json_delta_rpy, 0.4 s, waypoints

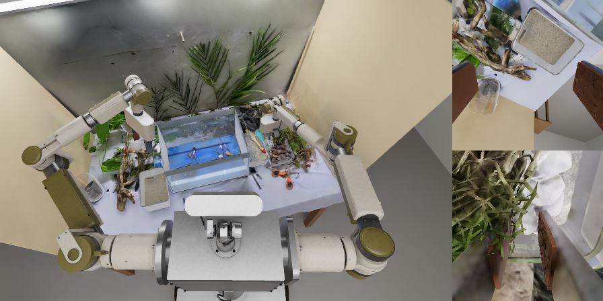R 680 -222 44, 5 1 -100, -26 97 0, 21. L 452 354 327, -17 15 -98, -70 -72 1, 80. Camera -148 -18 1255, 52 3 -85, 1 -100 -2

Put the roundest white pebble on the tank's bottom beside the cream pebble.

{"right": {"position": {"x": -0.3, "y": 1.5, "z": -0.1}, "grip": 0.11}, "left": {"position": {"x": 0.1, "y": -2.8, "z": -0.3}, "rotation": {"roll": 0.0, "pitch": 0.2, "yaw": 0.0}}}
